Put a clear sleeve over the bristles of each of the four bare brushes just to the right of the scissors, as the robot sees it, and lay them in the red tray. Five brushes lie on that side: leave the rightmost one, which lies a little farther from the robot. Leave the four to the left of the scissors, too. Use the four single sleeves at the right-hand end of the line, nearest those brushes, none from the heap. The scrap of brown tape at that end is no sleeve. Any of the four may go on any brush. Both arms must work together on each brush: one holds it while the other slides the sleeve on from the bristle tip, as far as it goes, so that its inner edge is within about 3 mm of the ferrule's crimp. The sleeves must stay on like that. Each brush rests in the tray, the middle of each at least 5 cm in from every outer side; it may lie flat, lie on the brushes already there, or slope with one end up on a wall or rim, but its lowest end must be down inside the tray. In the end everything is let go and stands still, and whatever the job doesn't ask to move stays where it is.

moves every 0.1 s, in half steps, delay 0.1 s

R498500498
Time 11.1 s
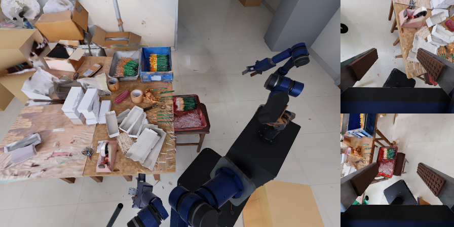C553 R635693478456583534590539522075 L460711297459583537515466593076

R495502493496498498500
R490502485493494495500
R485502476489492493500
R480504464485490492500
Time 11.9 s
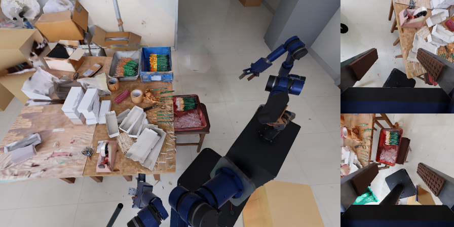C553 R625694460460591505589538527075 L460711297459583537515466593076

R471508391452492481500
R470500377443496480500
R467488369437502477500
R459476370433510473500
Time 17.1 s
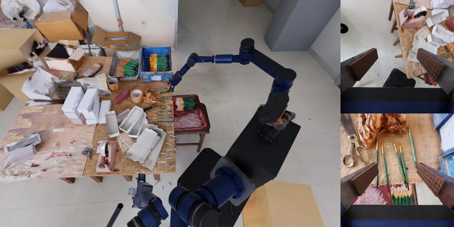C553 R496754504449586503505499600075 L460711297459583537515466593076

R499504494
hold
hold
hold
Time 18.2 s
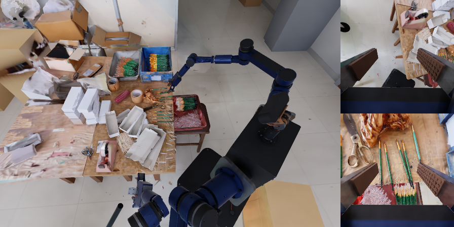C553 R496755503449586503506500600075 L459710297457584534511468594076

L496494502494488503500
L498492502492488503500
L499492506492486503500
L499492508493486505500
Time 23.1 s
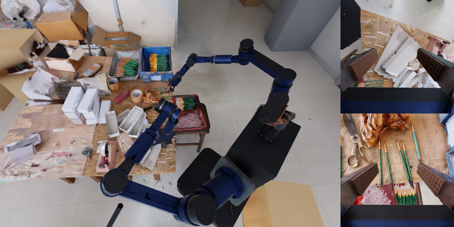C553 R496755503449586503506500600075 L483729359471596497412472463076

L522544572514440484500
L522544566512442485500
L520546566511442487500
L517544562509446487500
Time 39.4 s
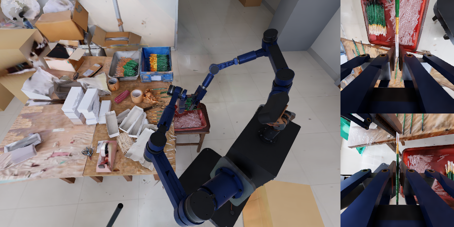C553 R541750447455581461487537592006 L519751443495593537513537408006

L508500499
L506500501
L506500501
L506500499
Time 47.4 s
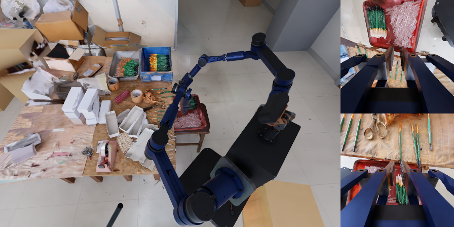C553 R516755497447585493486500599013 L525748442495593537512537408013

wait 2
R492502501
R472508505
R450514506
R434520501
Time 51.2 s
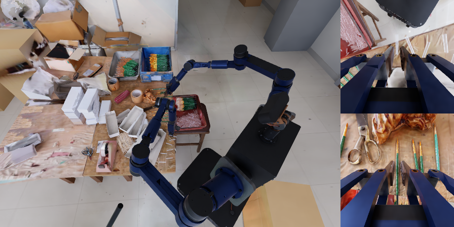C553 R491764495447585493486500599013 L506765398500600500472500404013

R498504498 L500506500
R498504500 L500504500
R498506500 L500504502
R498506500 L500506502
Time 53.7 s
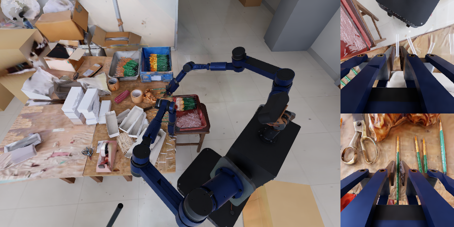C553 R490767495448585493486500599005 L505768399500600500472500404006

hold
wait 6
R504488502 L500490498
R508478501 L500478498
R510476503 L498474500
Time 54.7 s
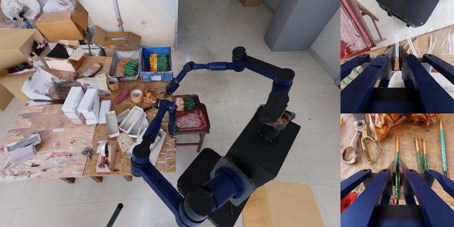C553 R491765495448585493486500599005 L506767399500600500472500404006

R511472505 L498472500
R511472505 L500474500
R508474503 L500476500
R504486504 L500486500
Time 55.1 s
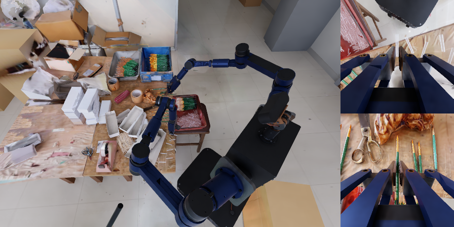C553 R493759496447585493486500599005 L506761399500600500472500404006

R502496502
hold
hold
hold
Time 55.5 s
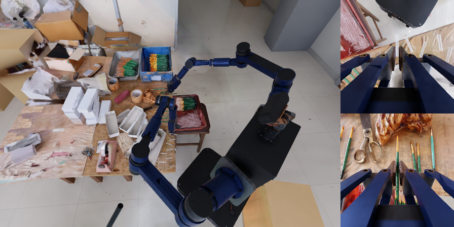C553 R493759496448585493486500599005 L506761399500600500472500404006

R502500500
R509500493496500500500
R520500484494500501500
R533498474492500501500
R543496467490500499500
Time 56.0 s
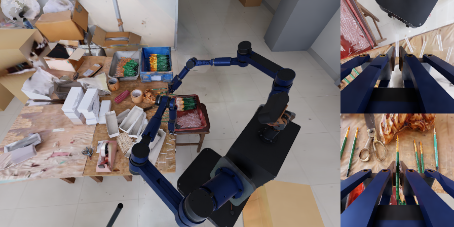C553 R498758491447584488486505599005 L506761399500600500472500404006

R554492460488500499500
R561490451486500500500
R569490438486498498500
R577486435486500498500
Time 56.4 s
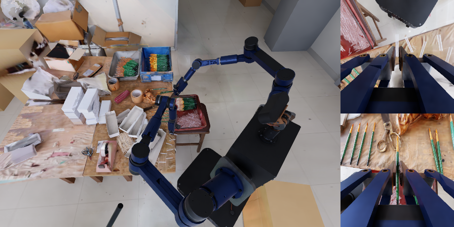C553 R512756479448583479485516598005 L506761399500600500472500404006

R579484433484500498500
R582482428484500498500
R582480428486502498500
R582480422485500496500
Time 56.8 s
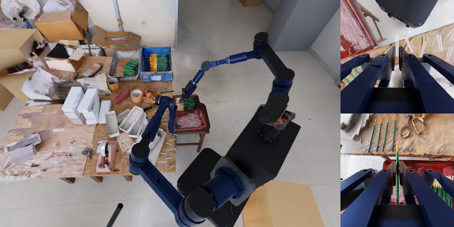C553 R529753462450581469486528595005 L506761399500600500472500404006

R574480429485500496500
R565482436488500497500
R556484447490500497500
R542488461494500499500
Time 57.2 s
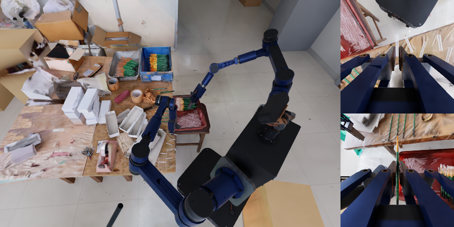C553 R542749449452579462487536592005 L506761399500600500472500404006

R524492477
R509498493
hold
hold
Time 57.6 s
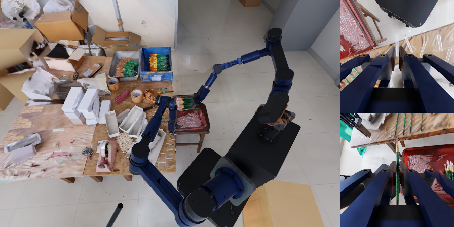C553 R544748447452579461487537592005 L506761399500600500472500404006

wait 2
L502498520506494501500
L508492572518480502500
L516480625530466501500
L524466654538460500500
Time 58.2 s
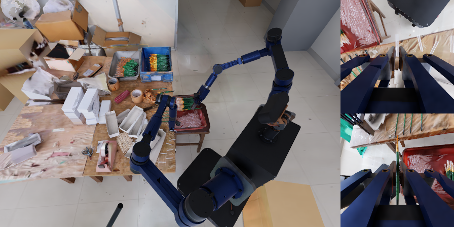C553 R544748447452579461487537592005 L507758414499599513488513402006

L528458658540460497500
L529458628534468494500
L521470582524480495500
L509488529508494499500
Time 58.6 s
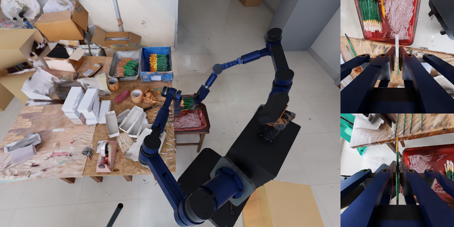C553 R544748447452579461487537592005 L512750441495593537513537408006

hold
hold
hold
hold
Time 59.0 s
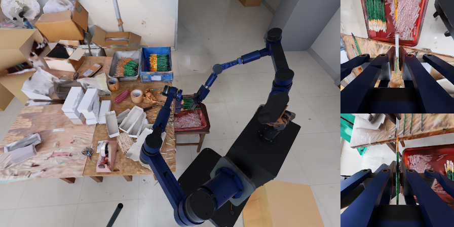C553 R544748447452579461487537592005 L512749442495593537513538408006

L502500500
L506500499
L506500501
L504500502
L504500500
L504498500
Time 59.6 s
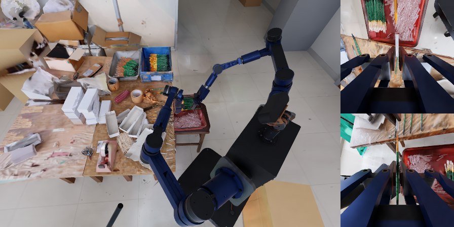C553 R544748447452579461487537592005 L513749442495593537513538408006

L506500501
L506500501
L506500499
L504498500
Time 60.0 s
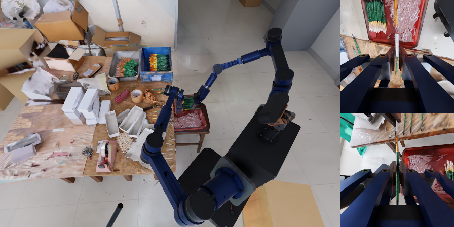C553 R544748447452579461487537592005 L514749442495593537513538408006

L504498502
hold
hold
hold
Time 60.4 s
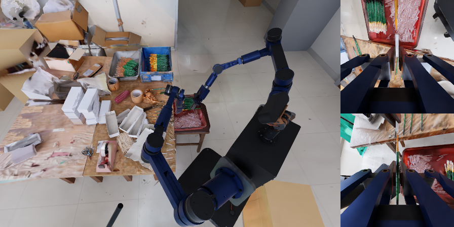C553 R544748447452579461487537592005 L515749442495593537512538408006

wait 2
L504500502
L506502503
L508502503
L508500501
L512500503
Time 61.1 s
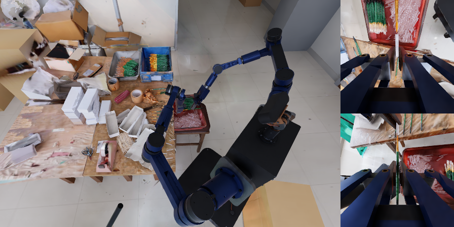C553 R544748447452579461487537592005 L516749443495593537512537408006

L516500502
L518500502
L512500503
L512500501
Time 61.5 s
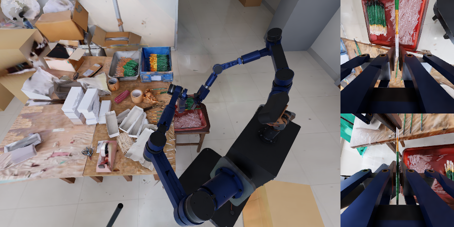C553 R544748447452579461487537592005 L519749443495593537512537408006

L512500501
L510500501
L510500501
L510500501
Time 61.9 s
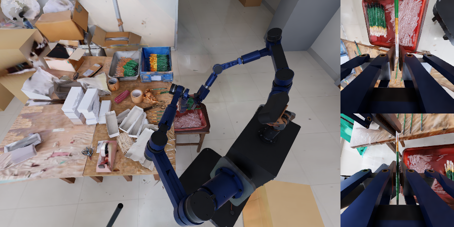C553 R544748447452579461487537592005 L522749443495593537513537408006

L508500501
L506500501
L504500502
L504500502
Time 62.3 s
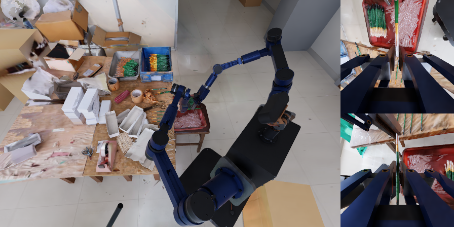C553 R544748447452579461487537592005 L523749444495593537512537408006

L506500501
L506500501
L504500500
L504500500
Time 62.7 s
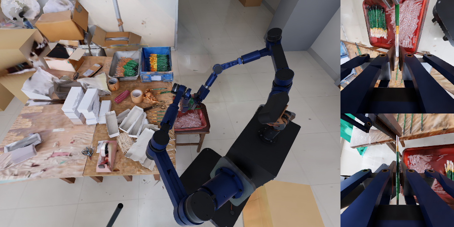C553 R544748447452579461487537592005 L524749444495593537513537408006

L504500502
L506500501
L506500499
L506500499
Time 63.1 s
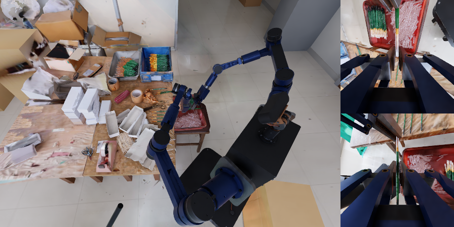C553 R544748447452579461487537592005 L525749444495593537513537408006

L504500502
L504500502
L504500500
hold
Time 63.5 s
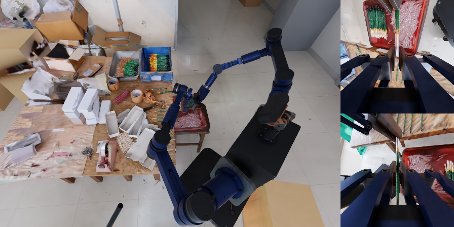C553 R544748447452579461487537592005 L525749444495593537513537408006

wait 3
L500500500500500500508
L500500500500500500508
L500500500500500500506
hold
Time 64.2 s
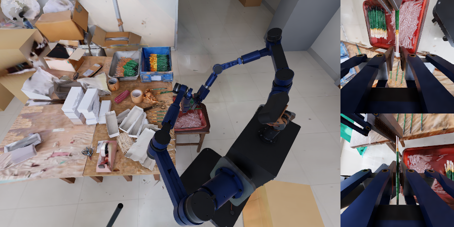C553 R544748447452579461487537592005 L525749444495593537513537408013

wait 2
L502490496
L501478490
L501480492
L498490496
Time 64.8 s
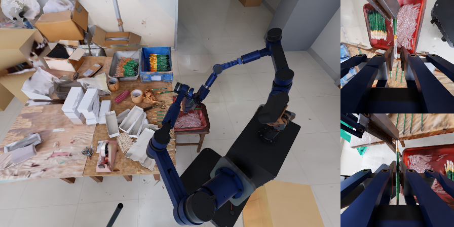C553 R544748447452579461487537592005 L527746443495593537512537408013

hold
hold
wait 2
R492510515500502502500
R470538558507506505500
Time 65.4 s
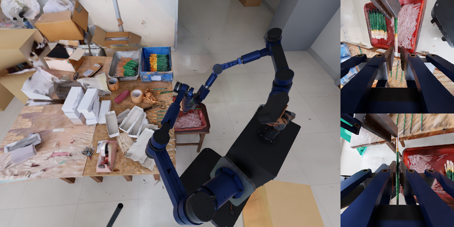C553 R542750451450578463487536593005 L527746442495593537512537408013

R454576610515508508500
R453612652525510511500
R469644685533512508500
R498660693537512504500
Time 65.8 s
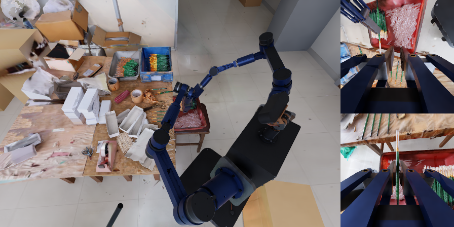C553 R533771481442579481492517598005 L527746442495593537512537408013

R526656692540512501500
R551646663538508496500
R552612621529504493500
R538570572517502494500
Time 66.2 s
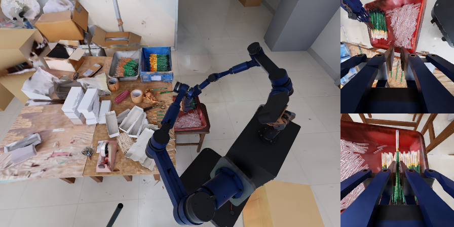C553 R541801517443582507497489599005 L527746442495593537512537408013

R517528524508500497500
R502506504
R500500498
hold
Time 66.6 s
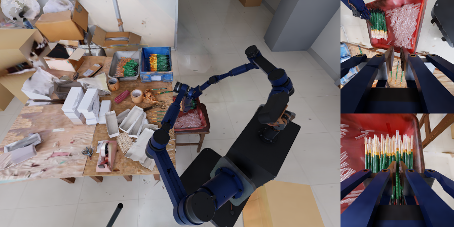C553 R544804520444582510497486599005 L527746442495593537512537408013

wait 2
R500502500
R500504500
R500504500
R500504500
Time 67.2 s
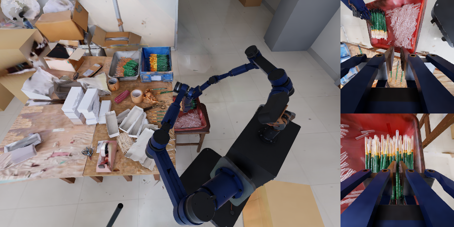C553 R543804520444582510497486599005 L527746442495593537512537408013

R500504500
R500506500
R500506500
R500506500
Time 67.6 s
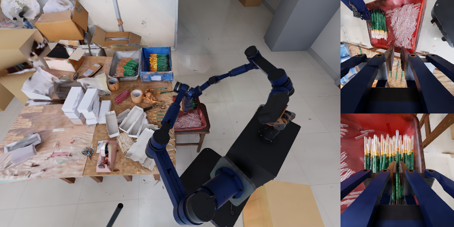C553 R543805520444582510497486599005 L527746442495593537512537408013

R500506500
R500506500
R500504500
R500502498498500500509
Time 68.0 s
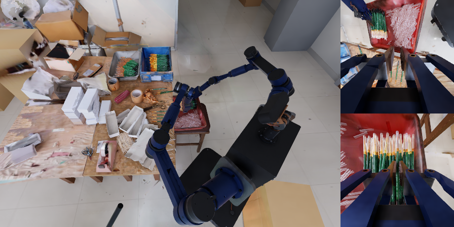C553 R543806520444582510497486599006 L527746442495593537512537408013

R500502498500500500509
R502500500500500500507
R500500500
hold
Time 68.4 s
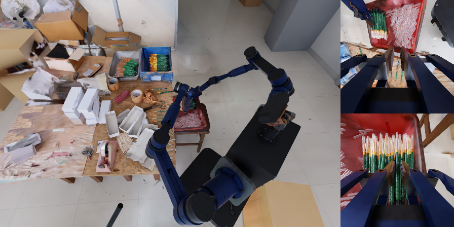C553 R543806520444582510497486599013 L527746442495593537512537408013

hold
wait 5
R493494495
R478480482500496500500
R456460471502488500500
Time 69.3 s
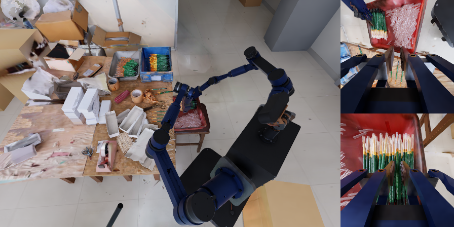C553 R542805519444582509497486599013 L527746442495593537512537408013

R441442462502486502500
R431426458504484500500
R429416460510482497500
R430406468514484498500
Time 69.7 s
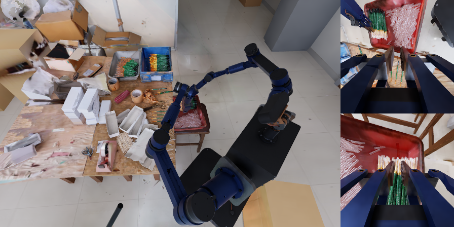C553 R529791510444583506485483597013 L527746442495593537512537408013

R435400479518486498500
R441394493522490498500
R444392506524494499500
R447390516526496501500
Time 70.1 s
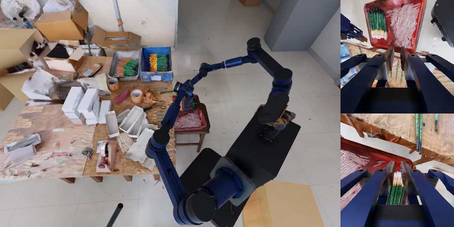C553 R517770508446583514477469592013 L527746442495593537512537408013

R456396521524500501500
R463406524521502504500
R472426519517502504500
R485456512510502503500
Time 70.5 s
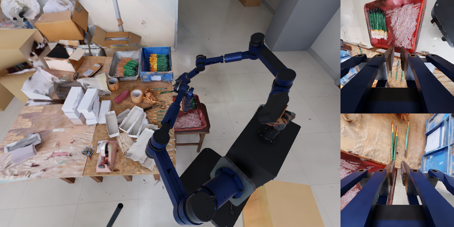C553 R509751513445579528479455587013 L527746442495593537512537408013

R494484503
hold
hold
hold
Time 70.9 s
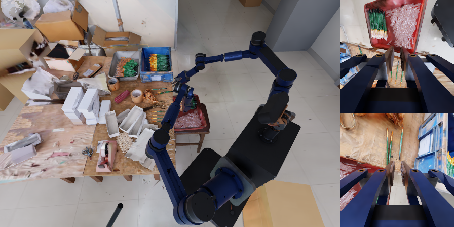C553 R508748513444578529480453586013 L527746442495593537512537408013

hold
R490506501
R468520504
R444536502
R431548496
R433550494
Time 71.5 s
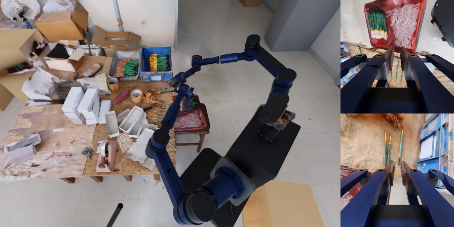C553 R498755514444578530480453586013 L527746442495593537512537408013

R442546486
R464530488
R487512493
hold
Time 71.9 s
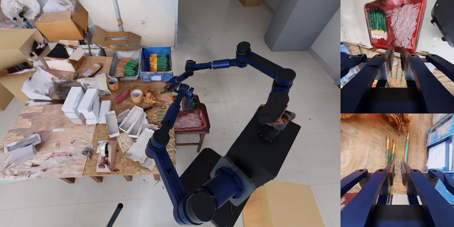C553 R490761512445578529479453586013 L527746442495593537512537408013

hold
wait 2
L488510481496498498500
L454536429484496498500
L418562364469494495500
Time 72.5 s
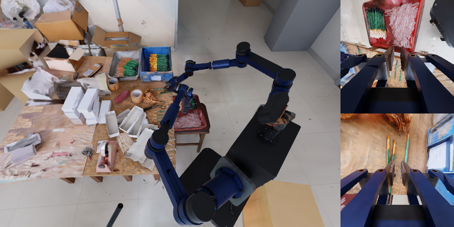C553 R490761512445578529479453586013 L523749435495595532513532406013

L405568320461492492500
L409564299459492493500
L429550321467494494500
L458528382479496496500
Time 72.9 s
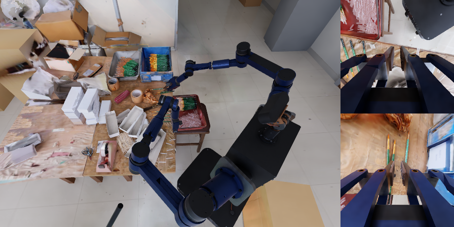C553 R490761512445578529479453586013 L505762396499600504519504402013

L483510454492498499500
L495502493
hold
hold
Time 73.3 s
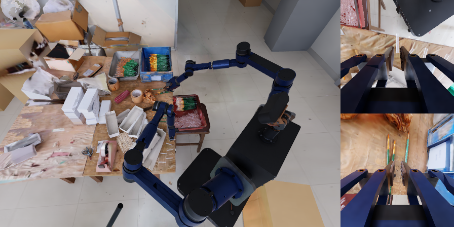C553 R490761512445578529479453586013 L503764390499600500520501402013

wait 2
R498502498
R498504498
R498504498
R498502500
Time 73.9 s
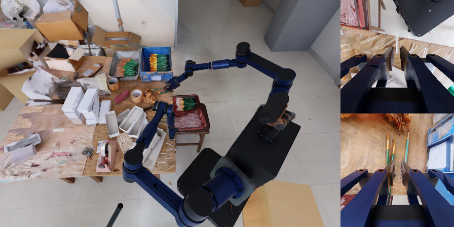C553 R490762512445578529479453586013 L503764390499600500520501402013

R498504500
R496504498
R496504498
R498504498
